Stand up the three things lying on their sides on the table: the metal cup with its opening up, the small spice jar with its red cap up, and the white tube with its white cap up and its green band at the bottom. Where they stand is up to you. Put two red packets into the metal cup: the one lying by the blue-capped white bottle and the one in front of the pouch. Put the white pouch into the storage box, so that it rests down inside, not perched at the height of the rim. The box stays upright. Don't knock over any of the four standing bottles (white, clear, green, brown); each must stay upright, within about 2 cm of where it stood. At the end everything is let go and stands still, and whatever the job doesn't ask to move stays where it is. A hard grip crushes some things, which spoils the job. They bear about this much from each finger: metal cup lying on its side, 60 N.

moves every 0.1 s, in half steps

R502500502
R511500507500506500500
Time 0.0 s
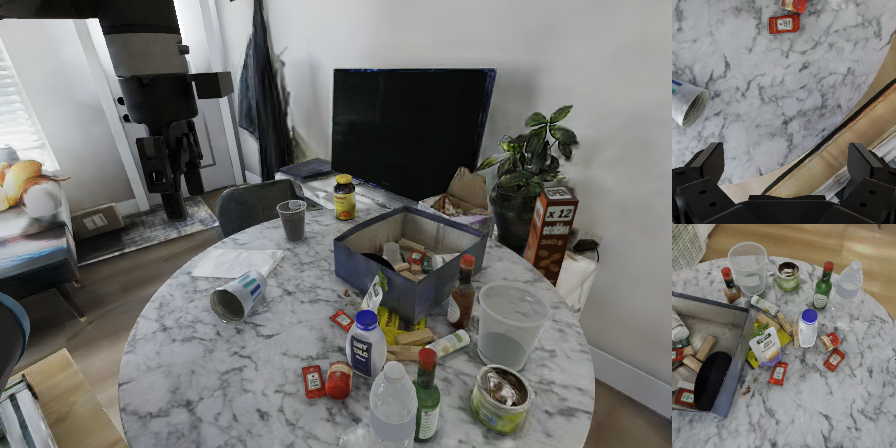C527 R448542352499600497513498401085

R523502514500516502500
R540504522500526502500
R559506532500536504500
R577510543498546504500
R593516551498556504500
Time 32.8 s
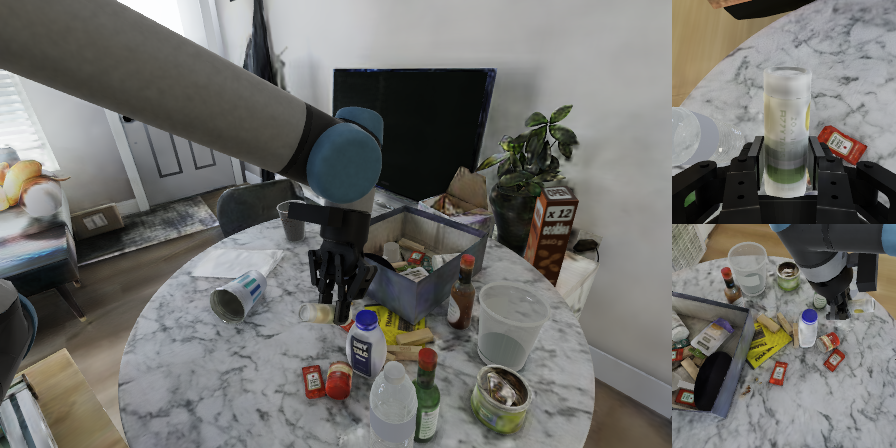C527 R492591348479587455429519568029

R318700429408440569490
R353656438425450556490
R350642426421442558490
R366616427427442553490
R391590436438448546490
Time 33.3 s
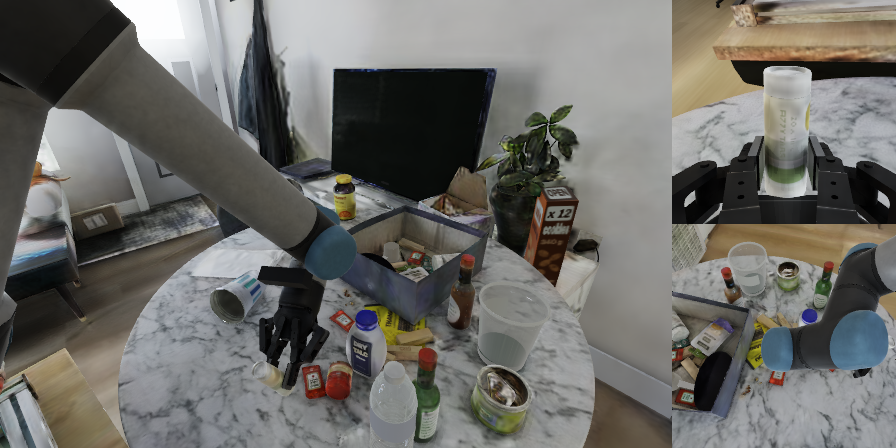C527 R468616338476553418408515537029

R423562453455462533490
R453536470472476521490
R476520484485488512490
R487510491492494505490
R494506497
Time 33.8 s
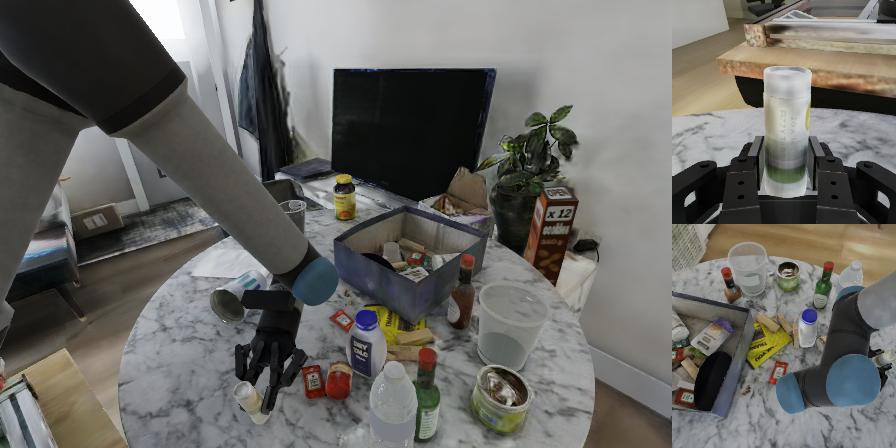C527 R461621333482537409403509523029

R498502498
hold
hold
R500504500492496505490
R500508498485492512490
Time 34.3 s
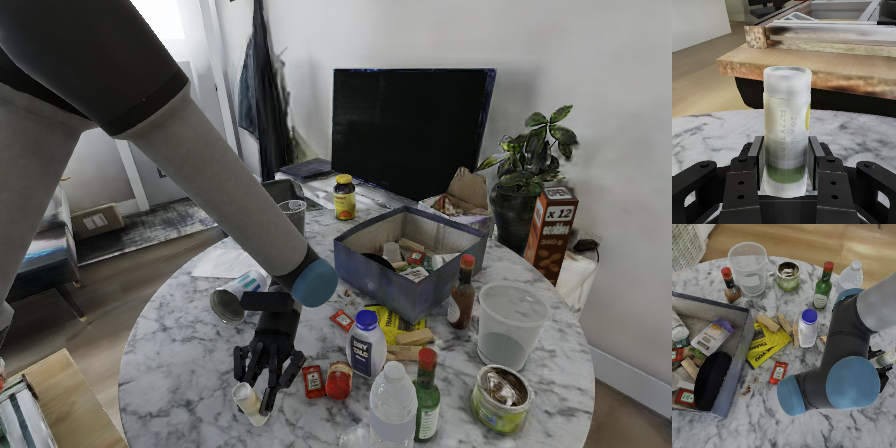C527 R460622333483535408403509522029

R500508500483490512490
R500510500481488514490
R500510500479488514490
R500510500479486516490
R502508502483490512490
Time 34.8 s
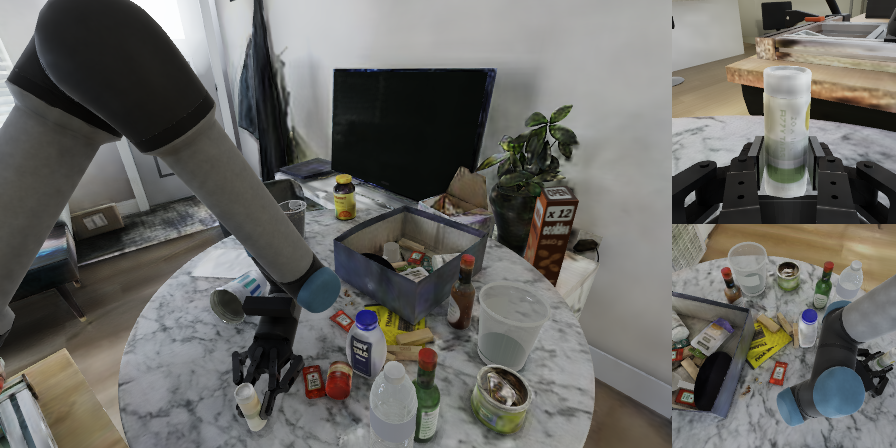C527 R460623333486524404401503515029

R502508502489492509490
R502508502492496505490
R502508502
R502508502
R502508502
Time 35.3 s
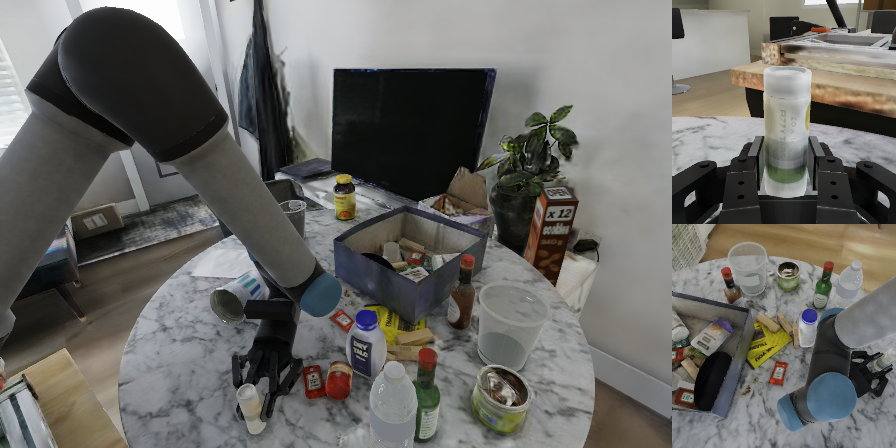C527 R460625332488519403401501512029

R502508502
R502508502500498502490
R502508502
R502508502
R502508502
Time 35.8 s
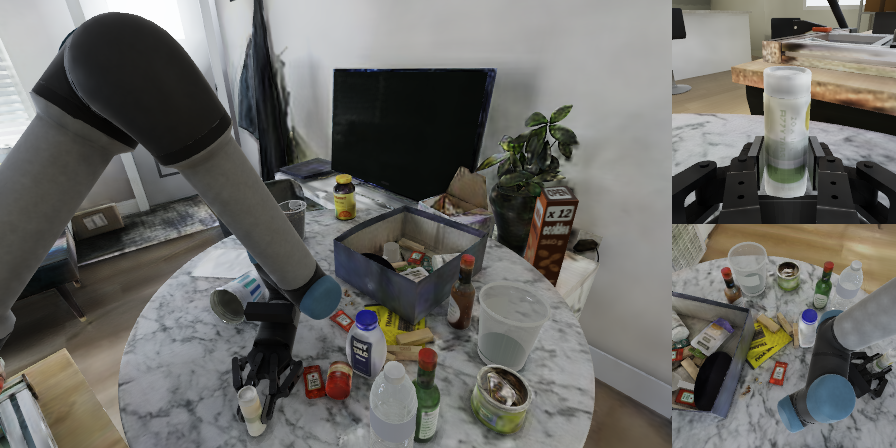C527 R460626332488519402401500512029

R502508502
R502508502
R502508502
R502506502
R502504504
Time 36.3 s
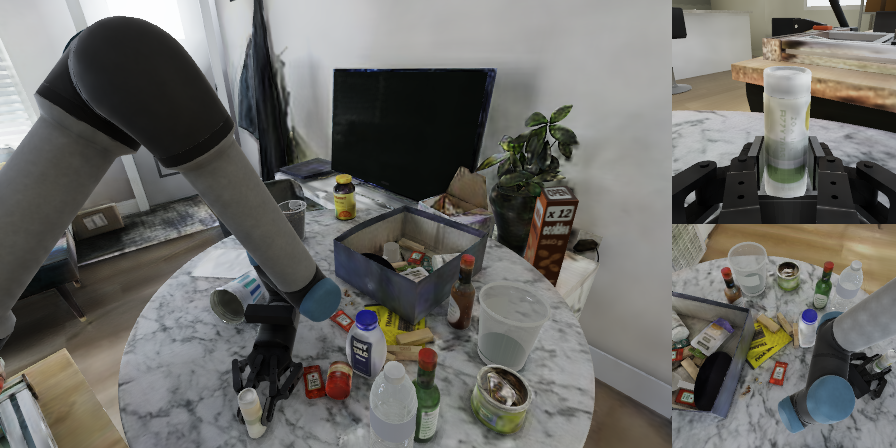C527 R460627332489519402401500512029

R502502504
R502500504
hold
hold
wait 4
R500500500498500500527
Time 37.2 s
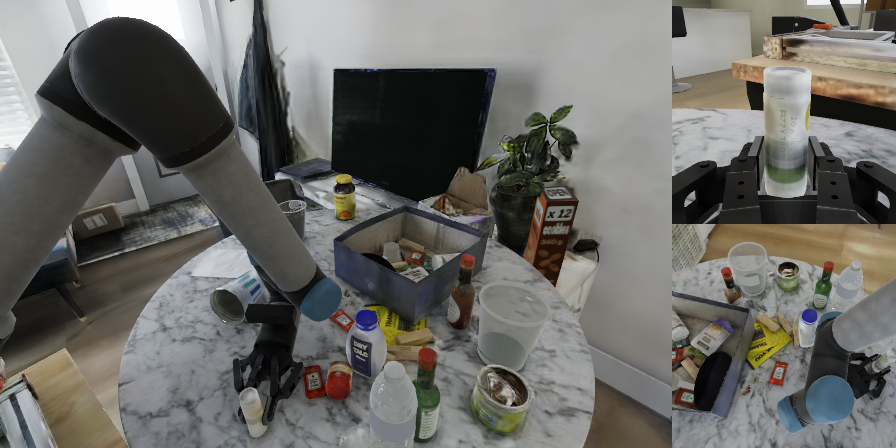C527 R460627333489519403401500512029

R500498500498500500527
R500498500498500500527
R500500498500500500527
R500502498500500500525
R500502498500500500510
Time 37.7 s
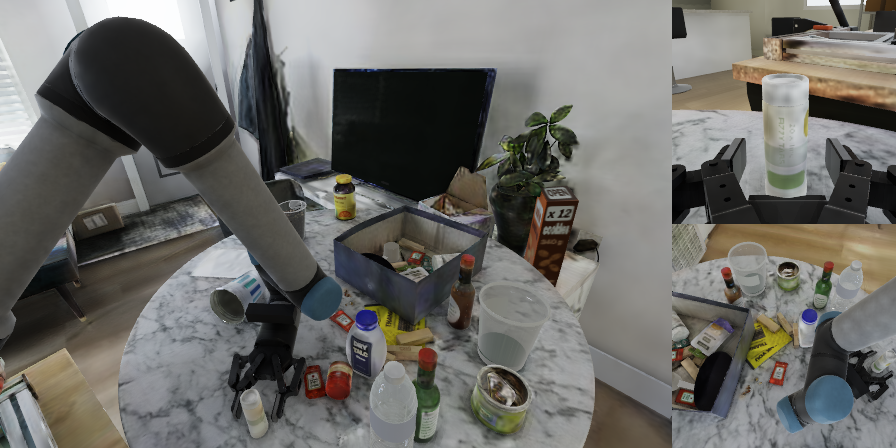C527 R460627333489519402401500512056

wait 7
R501498506
R501498514
R502496518
R502496522
R502496524
R502496524
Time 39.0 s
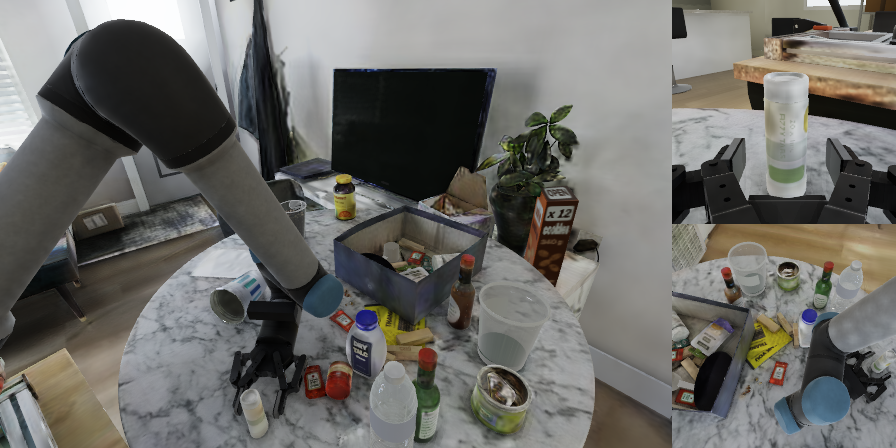C527 R460627335489519402401500512056

R502496522
R502496520
R500496518
R500496518
R500496516
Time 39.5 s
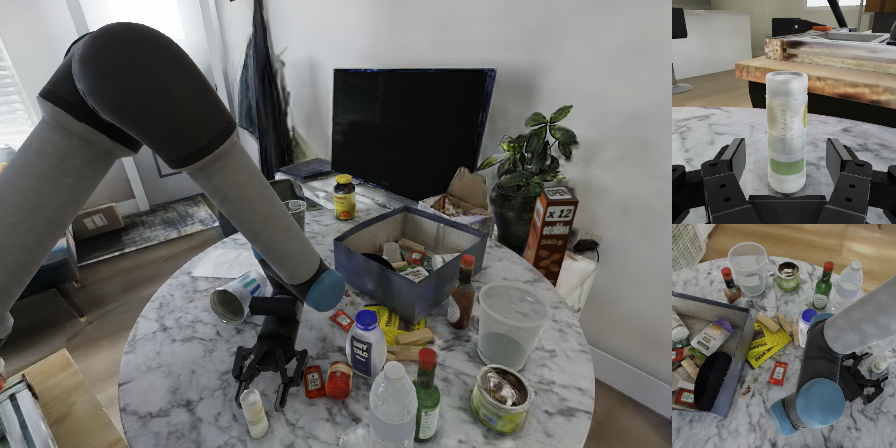C527 R461626337489519402401500512056

R500496516
R499498514
R499498512
R499498512
R499498512
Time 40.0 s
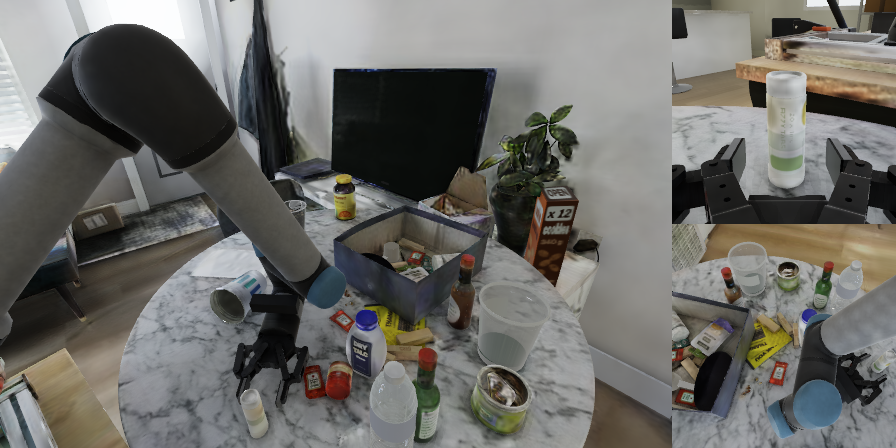C527 R461626338489519402401500512056

R499498512
R499498512
R501498512
R501498512
R501496512
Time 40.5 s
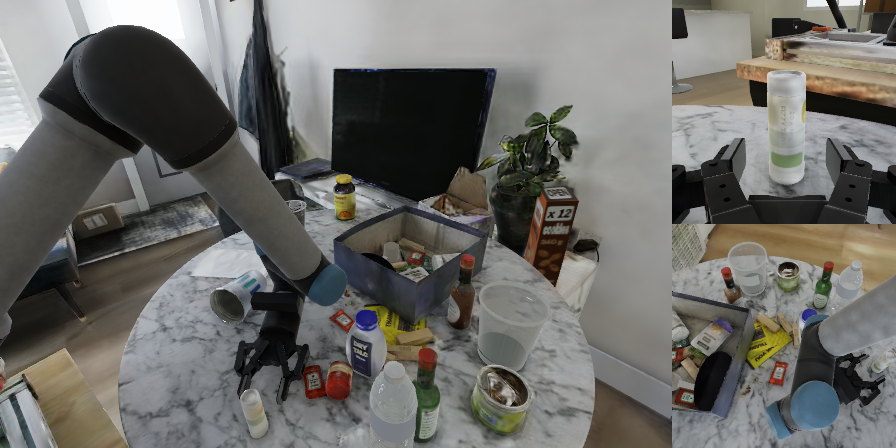C527 R461626340489519402401500512056

R499496512
R499498510
R499498508
R499498506
R499498506
R498500504
R498500504
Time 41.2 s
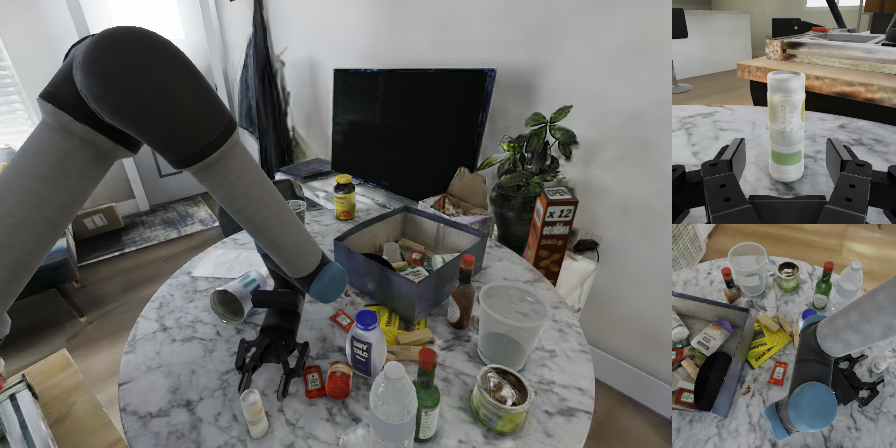C527 R461626341489519402401500512056

hold
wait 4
R502496498500504496500
R506486497503514488500
R512470497504530476500
R518450494506548459500
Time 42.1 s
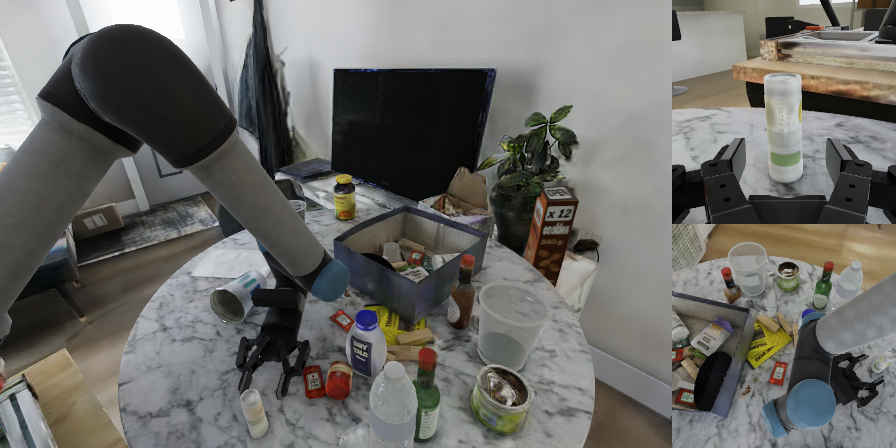C527 R461624341485520403401504517056

R525428493506570443500
R533408493505588429500
R542390494500604420500
R548374495496618414500
R554362497490628415500
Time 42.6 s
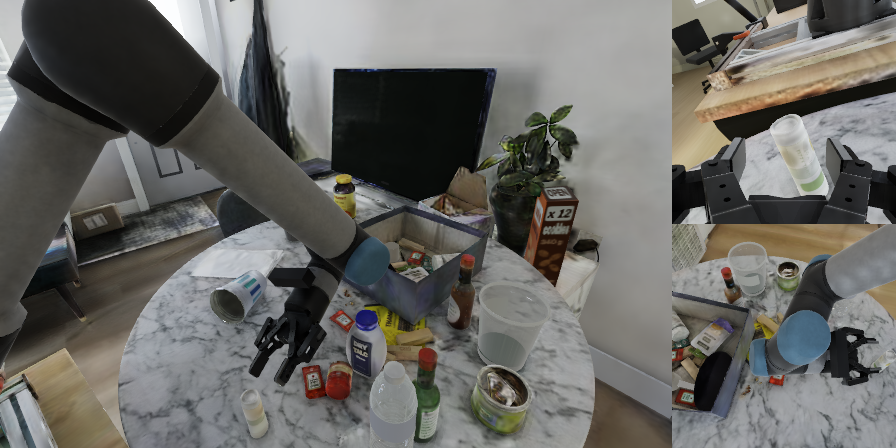C527 R466611340453533418426536557056

R560354496484634417500
R562350496480636424500
R564350496477632432500
R562356496476624442500
R556370495477612452500
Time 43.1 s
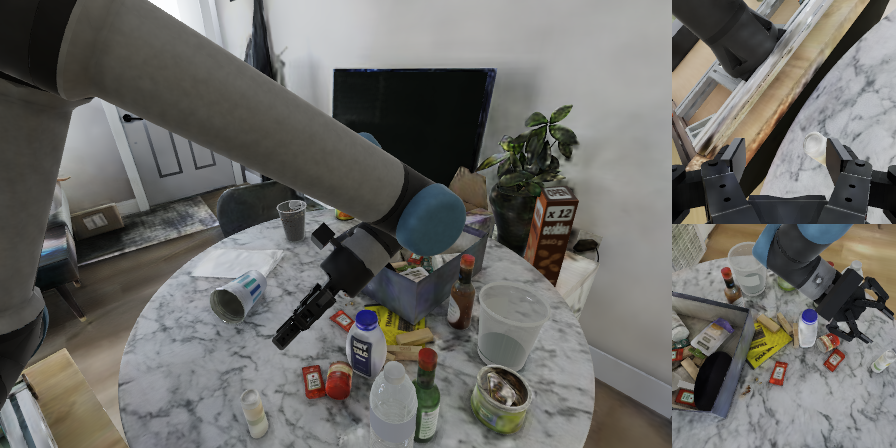C527 R474590340425551457495559580056

R548390493480594464500
R538416494486570475500
R525444493490546485500
R516464494495526490500
R510480495497514494500
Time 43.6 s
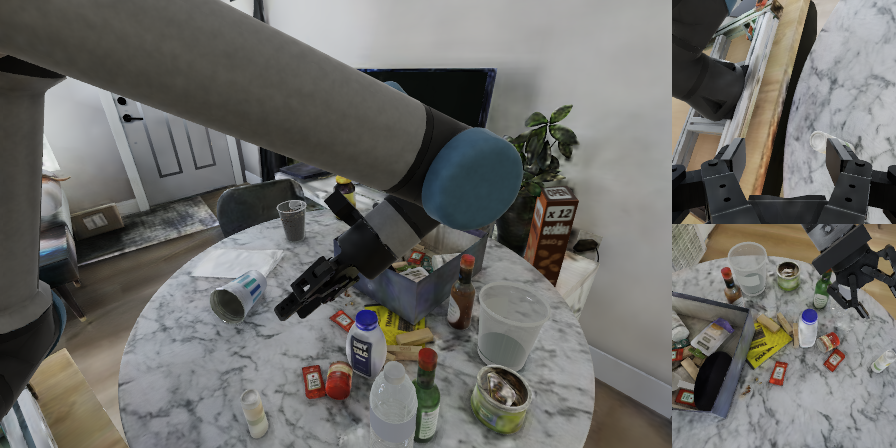C527 R479579340421558480529564572056

R506488497500506496500
R504492498
R504494498
R502496498
R502496498
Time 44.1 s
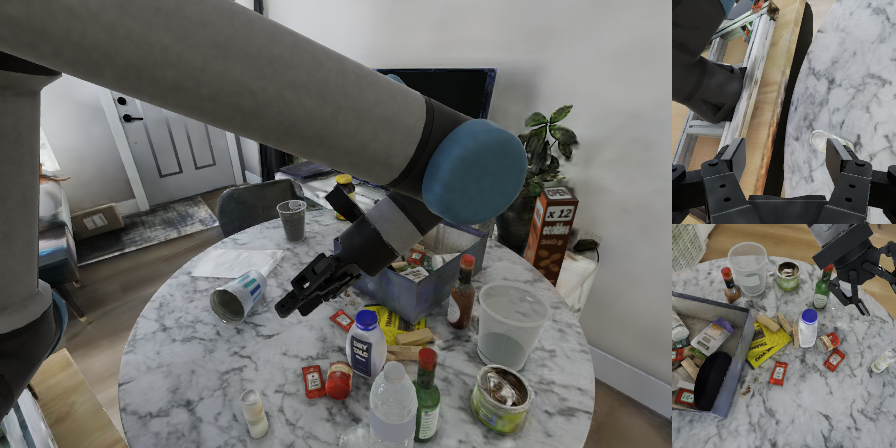C527 R480578340422559481531563571056

hold
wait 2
R500506500498502500500
R504518502495506494500
R509536505493514487500
R515558509490522477500
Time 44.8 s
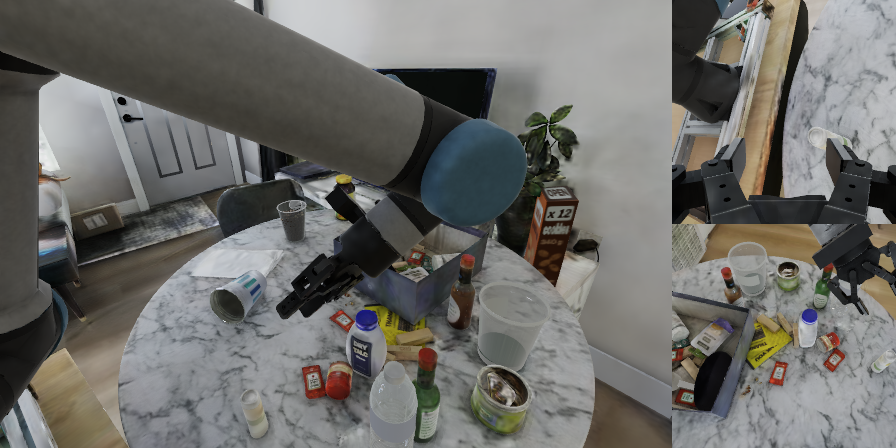C527 R480578340422561482533563570056

R521580512487532469500
R527596513484542461500
R532608517481552454500
R536616517481560450500
R540616518481566446500
